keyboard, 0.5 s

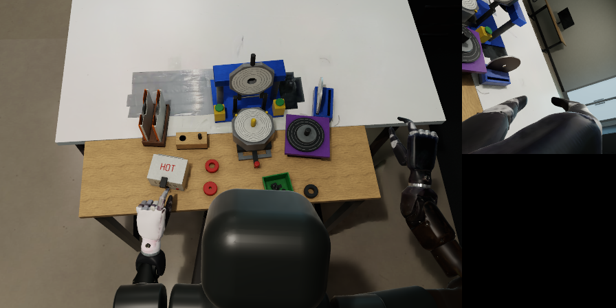R 448 923 486, -41 26 87, 33 -85 41, 28, tips -19 83 182, -20 130 191, -27 87 128, -44 92 126, -64 97 121. L -168 1094 342, 36 19 91, -9 -97 24, 29, tips -2 102 164, -4 154 169, 13 111 115, 30 104 112, 46 110 111. Camera 1180, 1 92 40, 100 -1 0

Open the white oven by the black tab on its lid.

R> z6 L> a23 f9 i2 q1 j1 z6
